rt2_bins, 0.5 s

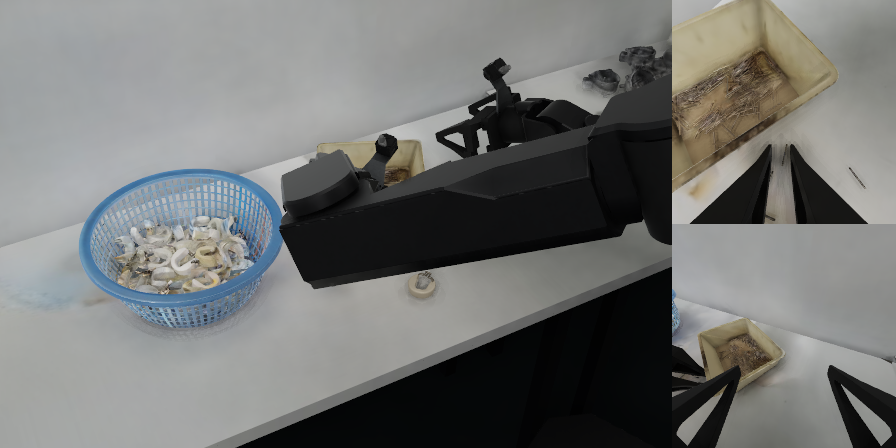R 445 -225 113, 94 1 -35, 1 -100 1, 99. L 478 -55 13, 6 -64 -77, -100 -9 -1, 20. Camera -98 795 839, 48 -61 -64, -79 -62 0

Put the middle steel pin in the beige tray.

0 128 128 128 128 128 128 3 127 127 128 127 129 128 255
